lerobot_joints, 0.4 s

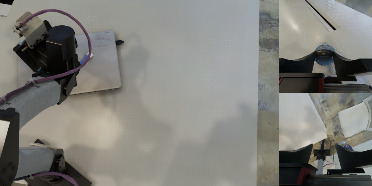R joints -12 84 111 -88 -5 -9, 268 -276 319, 48 -1 -87, -2 -100 0, 87. L joints 24 78 29 25 -61 -22, 228 485 138, 5 98 -20, 100 -5 2, 63. Camera 74 -11 811, 30 22 -93, 59 -80 0
{"right_j1.pos": -11.7, "right_j2.pos": 84.4, "right_j3.pos": 110.6, "right_j4.pos": -87.8, "right_j5.pos": -5.3, "right_j6.pos": -9.1, "right_grip.pos": 100, "left_j1.pos": 23.9, "left_j2.pos": 78.4, "left_j3.pos": 29.3, "left_j4.pos": 24.6, "left_j5.pos": -60.9, "left_j6.pos": -22.5, "left_grip.pos": 73}

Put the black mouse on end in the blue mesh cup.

{"right_j1.pos": -11.7, "right_j2.pos": 84.4, "right_j3.pos": 110.6, "right_j4.pos": -87.8, "right_j5.pos": -5.3, "right_j6.pos": -9.1, "right_grip.pos": 100, "left_j1.pos": 24.9, "left_j2.pos": 79.7, "left_j3.pos": 30.6, "left_j4.pos": 24.8, "left_j5.pos": -60.0, "left_j6.pos": -22.1, "left_grip.pos": 87}
